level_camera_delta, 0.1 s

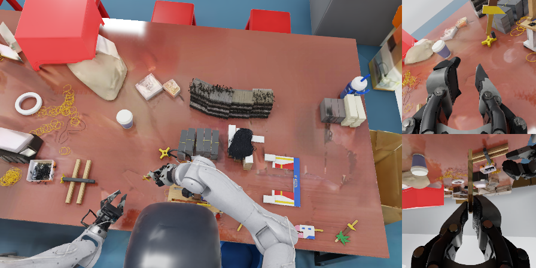R -157 1121 378, -66 71 25, -44 -10 -89, 6. L -300 1224 330, 42 9 90, 77 48 -41, 19. Camera 1396, 1 90 44, 100 -1 0

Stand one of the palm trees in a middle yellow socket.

R500500500500500500494 L498501500500500500501
